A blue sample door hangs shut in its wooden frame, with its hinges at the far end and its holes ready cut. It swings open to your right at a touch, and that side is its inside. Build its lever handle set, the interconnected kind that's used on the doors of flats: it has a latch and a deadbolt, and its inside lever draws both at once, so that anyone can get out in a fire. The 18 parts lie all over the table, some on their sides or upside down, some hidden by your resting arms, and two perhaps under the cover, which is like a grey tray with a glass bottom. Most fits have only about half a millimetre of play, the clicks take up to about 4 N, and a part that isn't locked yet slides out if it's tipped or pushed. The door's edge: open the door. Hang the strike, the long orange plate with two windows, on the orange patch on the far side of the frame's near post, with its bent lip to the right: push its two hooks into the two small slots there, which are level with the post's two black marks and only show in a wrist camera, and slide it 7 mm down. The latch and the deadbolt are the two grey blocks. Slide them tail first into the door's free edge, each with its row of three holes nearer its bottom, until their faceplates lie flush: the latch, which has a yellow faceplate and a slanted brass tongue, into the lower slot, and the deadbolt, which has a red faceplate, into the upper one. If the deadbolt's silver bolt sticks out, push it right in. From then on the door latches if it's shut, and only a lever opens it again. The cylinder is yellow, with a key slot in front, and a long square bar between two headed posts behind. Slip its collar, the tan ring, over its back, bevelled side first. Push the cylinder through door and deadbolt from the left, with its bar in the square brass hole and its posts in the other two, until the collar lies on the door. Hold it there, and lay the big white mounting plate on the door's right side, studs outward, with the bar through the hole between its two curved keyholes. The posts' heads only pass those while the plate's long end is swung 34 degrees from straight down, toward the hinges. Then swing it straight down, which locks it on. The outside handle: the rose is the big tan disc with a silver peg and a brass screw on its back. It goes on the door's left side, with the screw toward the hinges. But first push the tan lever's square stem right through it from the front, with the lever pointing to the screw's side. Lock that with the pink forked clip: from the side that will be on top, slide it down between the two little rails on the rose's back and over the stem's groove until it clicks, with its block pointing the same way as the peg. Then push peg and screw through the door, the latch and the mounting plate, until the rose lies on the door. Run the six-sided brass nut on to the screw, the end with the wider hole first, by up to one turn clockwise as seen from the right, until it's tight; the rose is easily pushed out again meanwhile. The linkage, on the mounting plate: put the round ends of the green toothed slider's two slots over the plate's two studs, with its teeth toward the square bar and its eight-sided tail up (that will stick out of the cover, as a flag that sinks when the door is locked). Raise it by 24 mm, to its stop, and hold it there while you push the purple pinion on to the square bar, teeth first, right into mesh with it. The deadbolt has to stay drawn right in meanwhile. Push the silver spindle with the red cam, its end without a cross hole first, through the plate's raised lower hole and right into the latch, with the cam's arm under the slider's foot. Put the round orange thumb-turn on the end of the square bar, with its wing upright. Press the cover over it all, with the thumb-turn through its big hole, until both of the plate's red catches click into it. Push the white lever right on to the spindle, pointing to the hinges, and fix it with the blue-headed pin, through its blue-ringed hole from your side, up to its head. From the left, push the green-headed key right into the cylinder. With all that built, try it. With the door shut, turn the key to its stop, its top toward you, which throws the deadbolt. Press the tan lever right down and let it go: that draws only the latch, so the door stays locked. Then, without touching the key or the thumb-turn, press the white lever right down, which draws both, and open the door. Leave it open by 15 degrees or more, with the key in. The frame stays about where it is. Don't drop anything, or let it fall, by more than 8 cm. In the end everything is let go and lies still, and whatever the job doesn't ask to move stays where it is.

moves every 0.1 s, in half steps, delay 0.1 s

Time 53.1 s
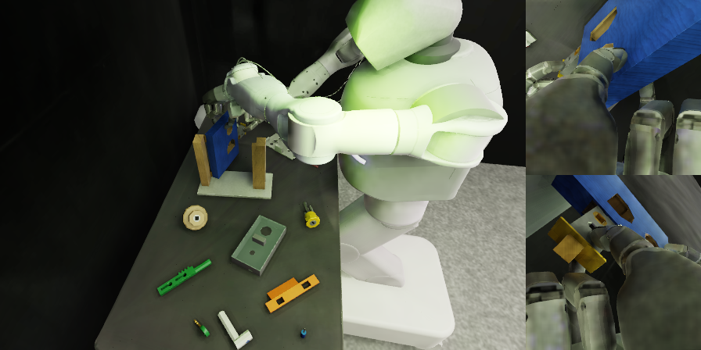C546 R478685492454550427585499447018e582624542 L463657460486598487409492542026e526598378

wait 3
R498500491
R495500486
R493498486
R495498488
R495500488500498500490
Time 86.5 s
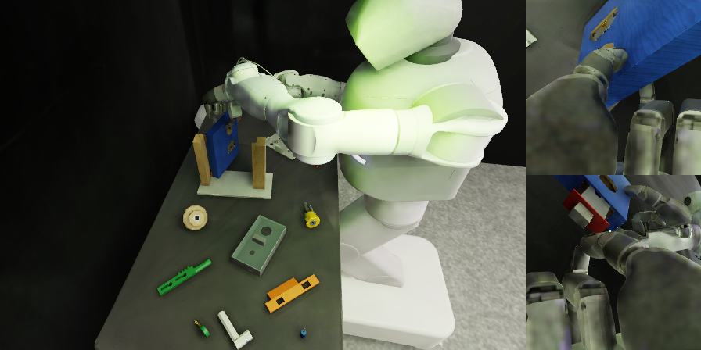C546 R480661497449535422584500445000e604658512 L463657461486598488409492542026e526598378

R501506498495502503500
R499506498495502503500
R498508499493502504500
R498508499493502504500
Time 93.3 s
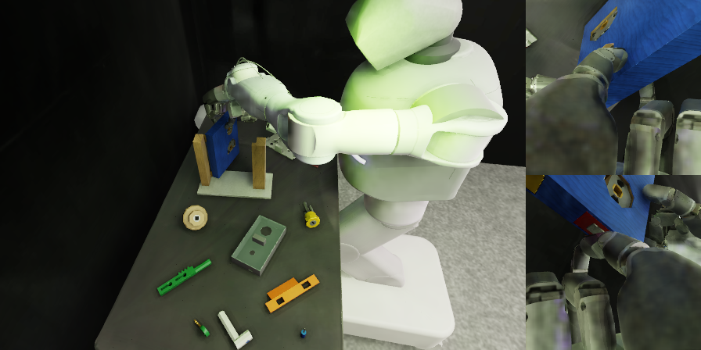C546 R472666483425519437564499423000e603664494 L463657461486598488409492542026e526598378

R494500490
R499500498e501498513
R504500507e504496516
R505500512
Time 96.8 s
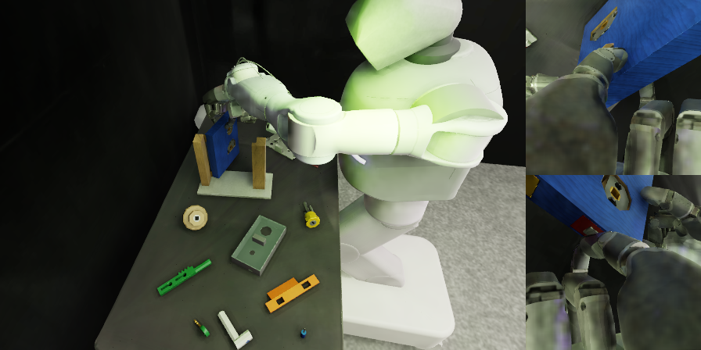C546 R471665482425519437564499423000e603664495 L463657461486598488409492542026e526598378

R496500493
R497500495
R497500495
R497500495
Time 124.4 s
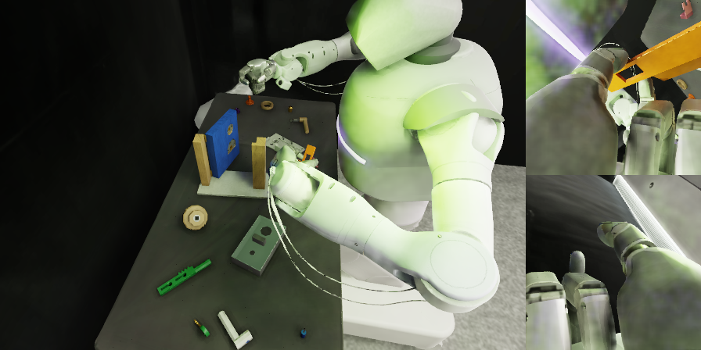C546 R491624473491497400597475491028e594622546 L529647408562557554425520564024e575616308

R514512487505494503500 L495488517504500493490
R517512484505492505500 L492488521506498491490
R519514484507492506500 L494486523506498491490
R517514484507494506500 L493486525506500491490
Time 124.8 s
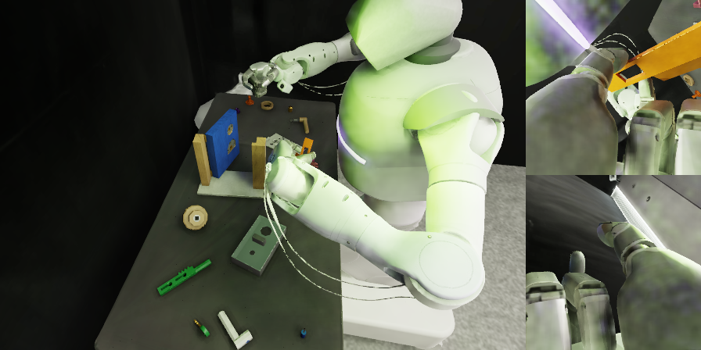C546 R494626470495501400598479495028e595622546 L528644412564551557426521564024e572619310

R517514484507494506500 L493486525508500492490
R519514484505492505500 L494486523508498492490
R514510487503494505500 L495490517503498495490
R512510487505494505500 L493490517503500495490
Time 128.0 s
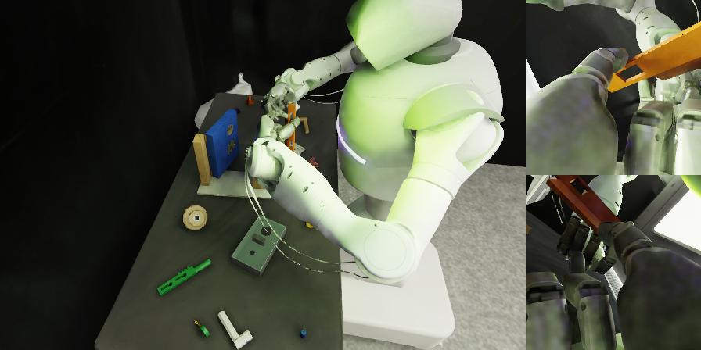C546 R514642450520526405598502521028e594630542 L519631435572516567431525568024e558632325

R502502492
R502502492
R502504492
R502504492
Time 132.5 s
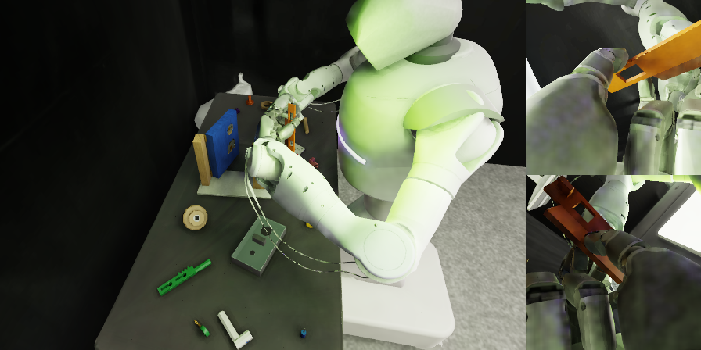C546 R517646437520528406598501521003e593636537 L519631435572516567431524568031e558632325

hold
hold
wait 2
L493498494
L489496489
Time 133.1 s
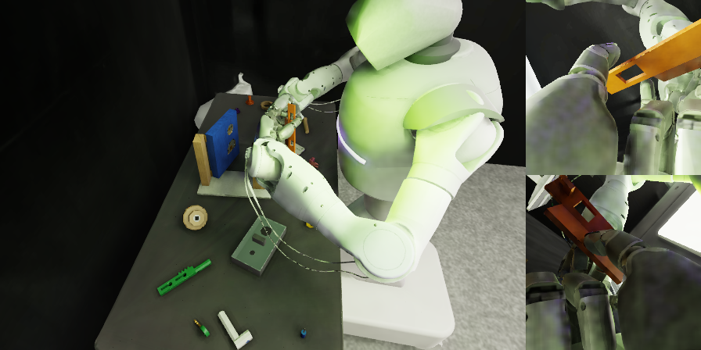C546 R517646437520528406598501521003e593636537 L519631435572515567431525568040e558632325

L487496486
L492498492
L491498494
L490498491
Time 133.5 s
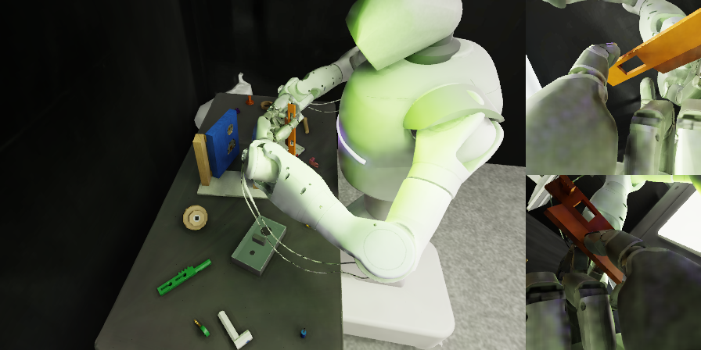C546 R517646437520528406598501521003e593636537 L517630433572515567431525568040e557631325

L490496491
L492496492
L492498492
L492498492e495486495
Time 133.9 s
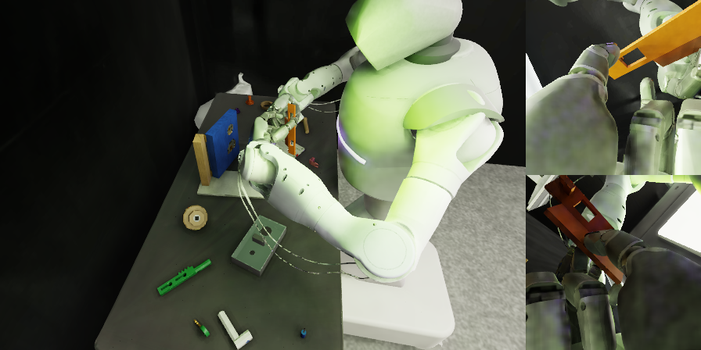C546 R517646437520528406598501521003e593636537 L515630431572515567431525568040e557630325

L493498494e494484492
L493498494
L495498495
L495498495
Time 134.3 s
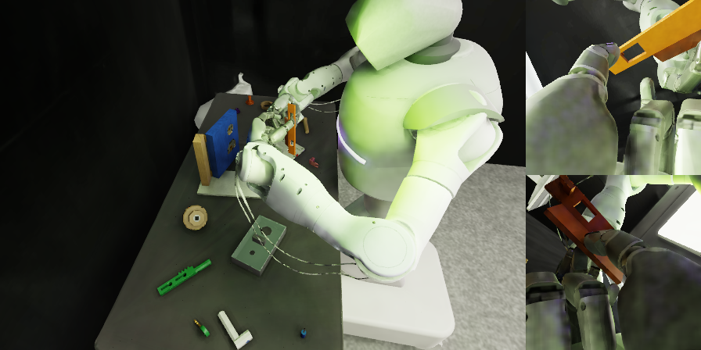C546 R517646437520528406598501521003e593636537 L514630430572515567431525568040e556628324

L495498495
L493498494
L493498494
L495498495
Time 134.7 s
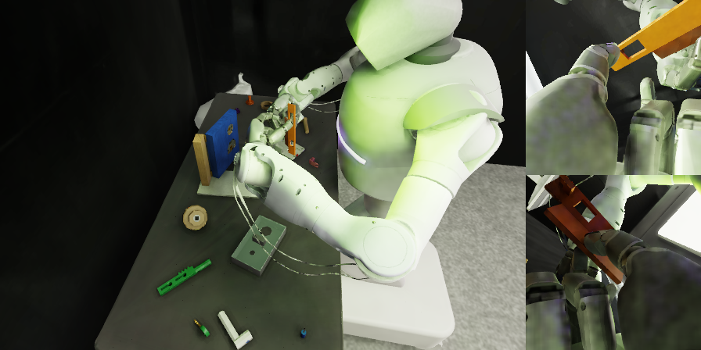C546 R517646437520528406598501521003e593636537 L513629429572515567431525568040e556628324

L495498495
L495498495e495484495
L495498495e493484494
L495498497
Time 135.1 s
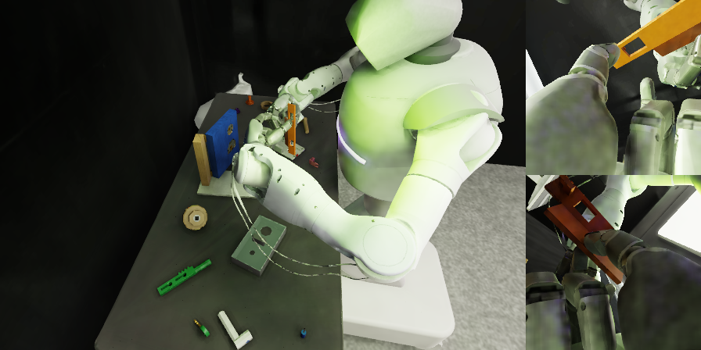C546 R517646437520528406598501521003e593636537 L512629428573515567432525568040e555627324

hold
hold
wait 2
R498504506502504501499 L490498491
R497508512501508502499 L482496483
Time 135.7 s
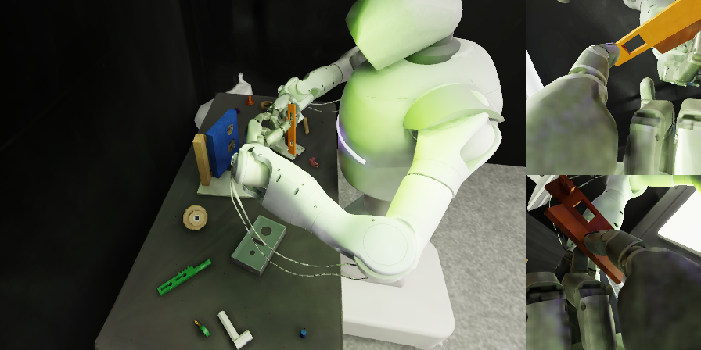C546 R517646437520528406598501521003e593636537 L511629427572515567431525568040e555626323

R496510515501510502499 L480496480
R497508512501506502499 L485496486
R494510513503508503499 L482498489497500505479
R492514521505514505499 L476500489494498509479e488478499
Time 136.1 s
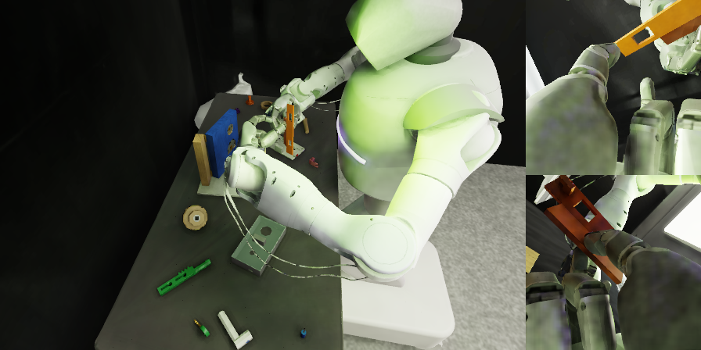C546 R516648440513529405599502515003e595635539 L507628423572516567431525568035e554625324

R494516523505516505499 L474500489494498509491e486476498
R494516521503514505499 L476502489494498507500
R493516519503512503499 L479504492492498508500
R491518518503514503499 L477504494489498510500
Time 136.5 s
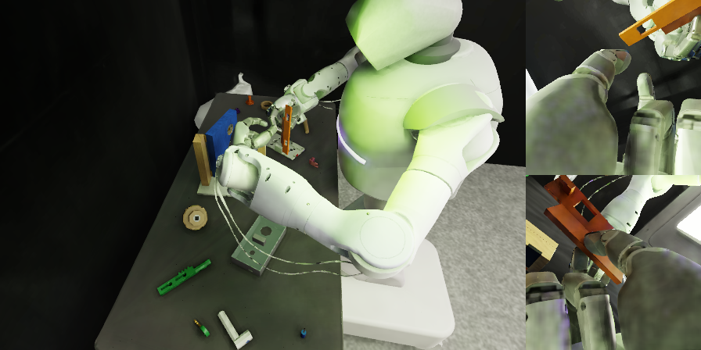C546 R514651445502532405600505504003e599633540 L502628421570523567429524566019e552621324

R489518520505516503499 L476504496489498510500
R490518520505514503499 L476504496489498511500e485476500
R492514514503512503499 L480504497492498508500e488474499
R490514514502512501499 L480504497492498508500
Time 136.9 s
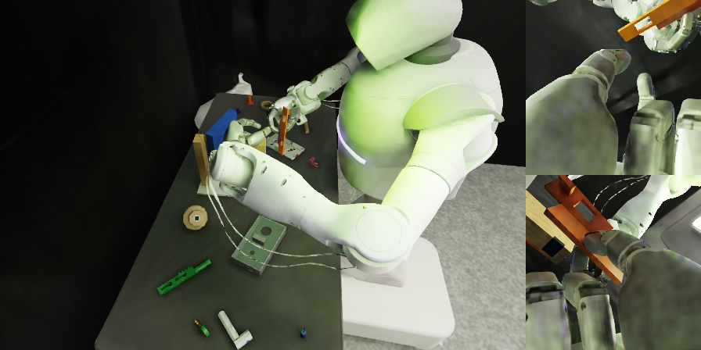C546 R512655448491534406600507493003e601632541 L497629420568533566427524563019e549618325

R488516515504514501499 L478510498489498510500
R486520515504514501499 L478510498487498509500
R486520513504514501499 L478510498487498509500
R489516511504512501499 L482508499490498508500
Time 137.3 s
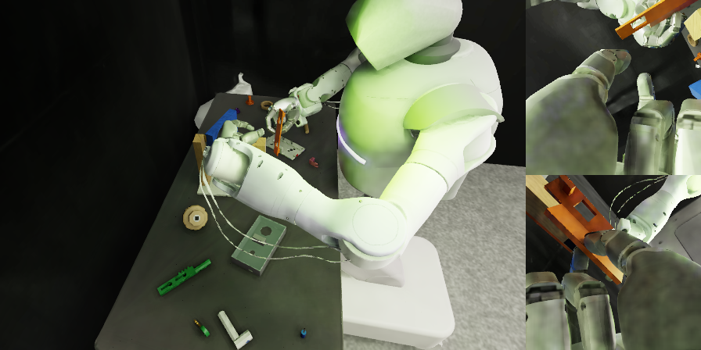C546 R509658452482536409598508483003e602632541 L493631420564542564424524560019e547616326

R489516511502512499499 L483512502490500506500e486478507
R485520510502514499499 L481518503488500507500e483474510
R483520510504514499499 L478516505488500507500
R485520510504514499499 L478516505488500507500
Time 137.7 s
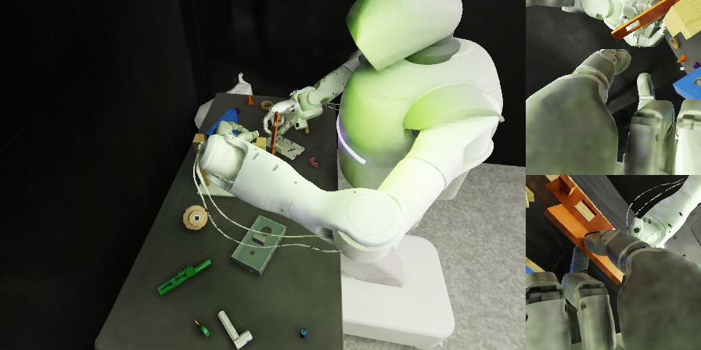C546 R507662454474538411597507475003e603634540 L489633420562549561423525558019e544613327

R485518509502514501499 L482516506488500505500
R484518506502512499499 L484518506488500505500
R484518506503512497499e491506496 L483520508486500505500e484480514
R482518506504512499499e491508496 L483522508487500503500e481476516
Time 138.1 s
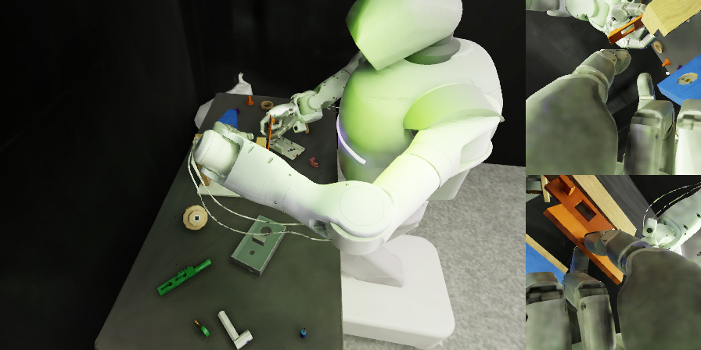C546 R504666456466541415594507466003e604636538 L485637421560557556422527556019e541612331

R482518506504512499499 L483520508489500503500
R482518504503512497499 L485522510488502505500
R487512503502510499499 L488514507491502504500
R487510501502508499499 L492514508492502500500
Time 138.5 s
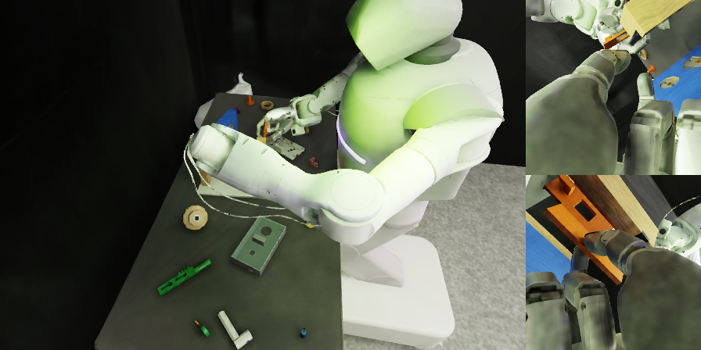C546 R500670457459544420590506457003e602638537 L482642423558563551421530554019e538608334

R484514498503506497499 L493522511492502500500
R484514498503506497499 L493526513489502501500e484482521
R484512498503508497499 L491526512489502501500e484478523
R484512498501508496499 L491520512492502500500
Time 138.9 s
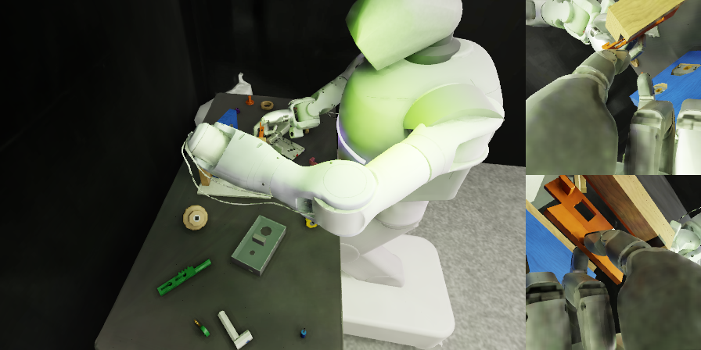C546 R497673457456546423588505453003e601641535 L480646425559567545422534553019e535607338

R484514498501508496499 L493524513490504499500
R488510499502506499499 L493518511492504500500
R489506495502504499499 L496518514494502498500
R489508493502504499499 L498524514492502498500
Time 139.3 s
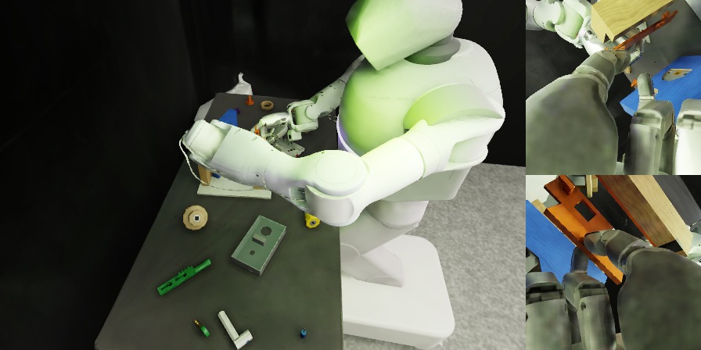C546 R494676457453548426585503448003e599643532 L478651427560569540423537552019e533606344

R489508493502504499499 L500526515492504498500e486486529
R489508493501506498499 L500524515492504498500e485482531
R489506493501506498499 L498522514492504498500
R491506494 L498522514495504497500
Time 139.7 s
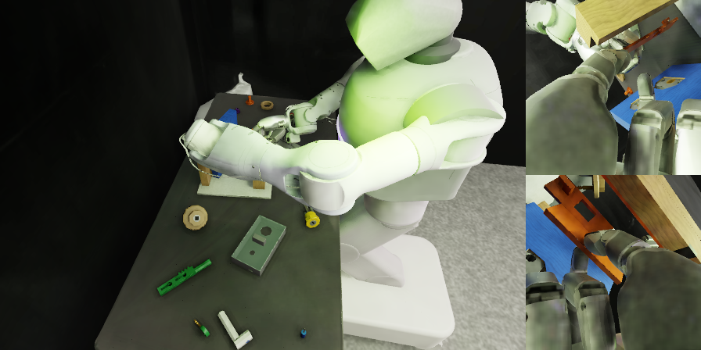C546 R491678455451550429583501444003e598646530 L478656430562570534425542551019e530604350

R494504490502502499499 L499520512495504497500
R497502487 L501520513495504497500
R500498485 L501518513494504498500
R499500487 L501516511494502498500e493490525
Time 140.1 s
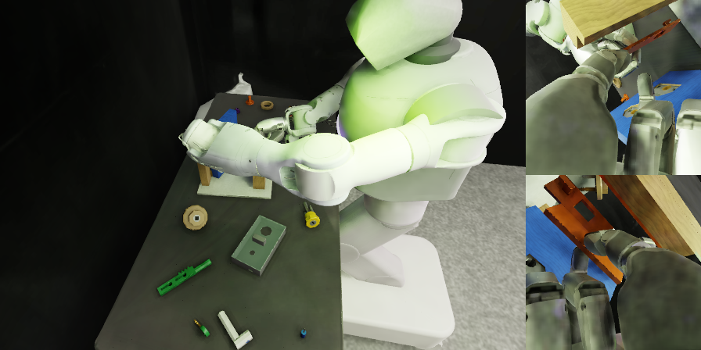C546 R491679453451551430582501443003e597648528 L478660433565570530427545552019e528605356

R499500489 L500514508497502497500e494490523
R500500494 L498508506
R500498492 L501506502
R501498490
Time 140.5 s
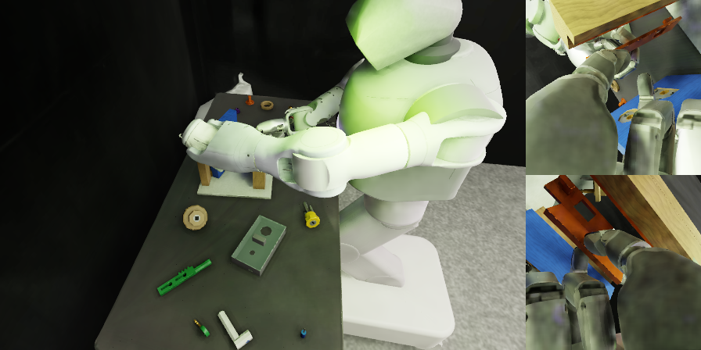C546 R491679451451551430582501443003e596648527 L478662434566570528429547552019e527604360

R501498488
R501498490
R500498492
R500498492 Le499488504
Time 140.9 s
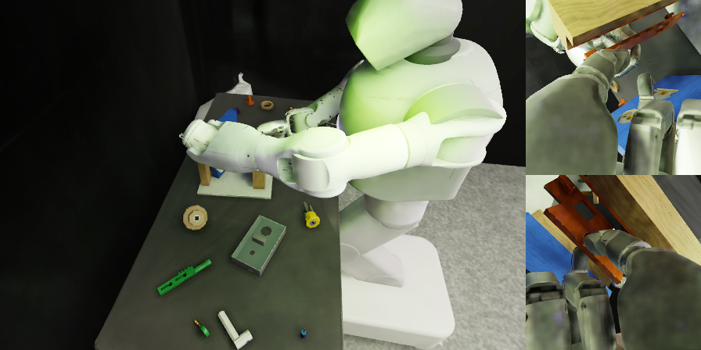C546 R491679449451552430582501443003e596649526 L478663434566570527429548552019e527604360

R500498494 Le497486505
R500498494
R500498492
R500498492
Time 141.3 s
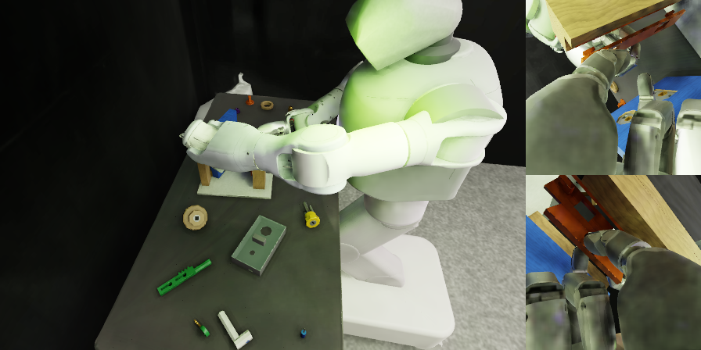C546 R491679448451552430582501443003e596650525 L478663434566570527429548551019e527602360

R500498494
R500498494
R500500492
R500500492
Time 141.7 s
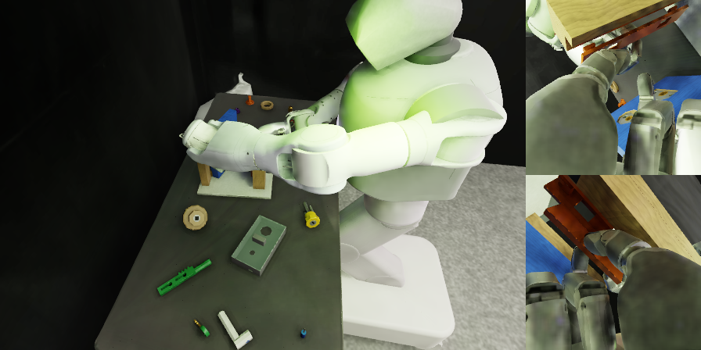C546 R491679446451551430582501443003e595650524 L478663434566570527429548552019e527602360

R500498494
R500498494
R499498496e506508491
Re506506491
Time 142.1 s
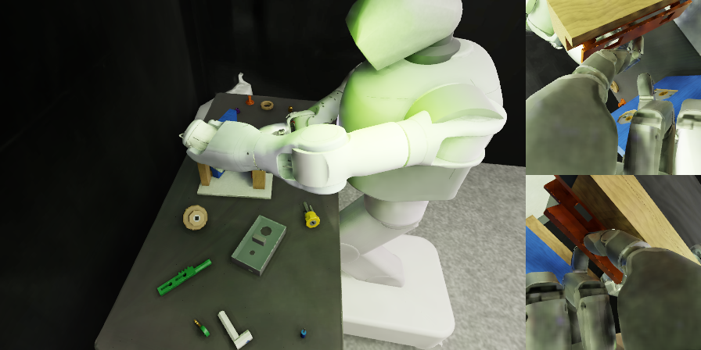C546 R491679445451551430582501443003e595651523 L478663434566570527429548552019e527602360

hold
hold
hold
R502500499
R506500500500502500499
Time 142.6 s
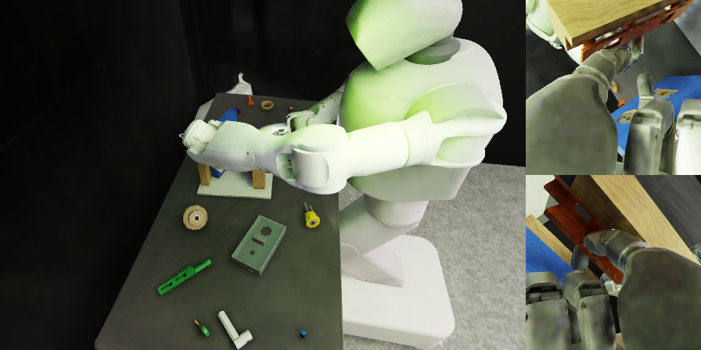C546 R491679445451551430582501443003e596652522 L478663434566570527429548552019e527602360

R508498500
R506498500
R506500500
R506500500
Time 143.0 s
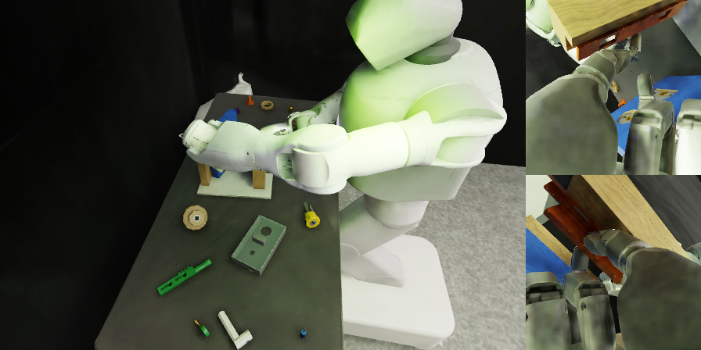C546 R493679444450551430582501442003e597652522 L478663434566570527429548552019e527602360

R504500499e512506493
R506500502e515508491
R508500500
R504500499
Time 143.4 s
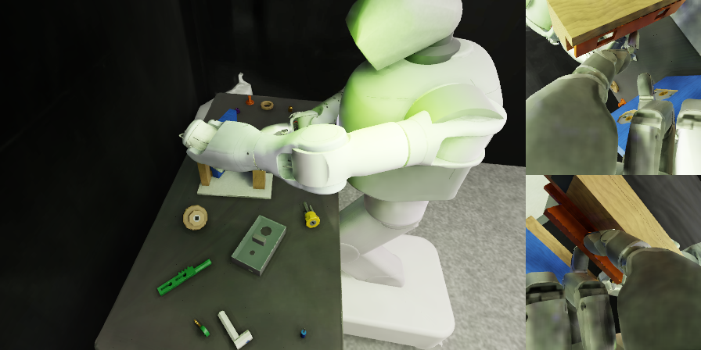C546 R494679444450551430582501442003e599653522 L478663434566570527429548552019e527602360

R502502499
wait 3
R502500499
R506500500501500498500
R508500500
R504500499
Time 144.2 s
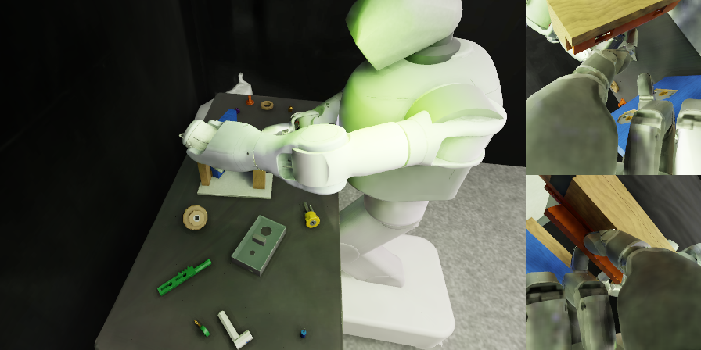C546 R495679444450552431581501442003e599652522 L478663434566570527429548552019e527602360

R502504499
R504506499e511508490
R504506499e513508489
R502506499
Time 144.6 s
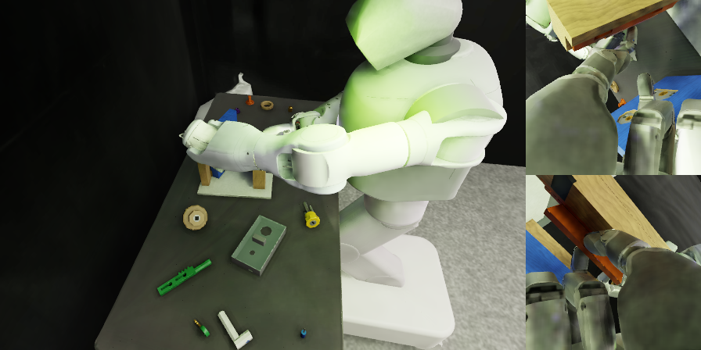C546 R496679444450552431581501442003e601653521 L478663434566570527429548552019e527602360

R500508500
R500508500
R500504500
hold
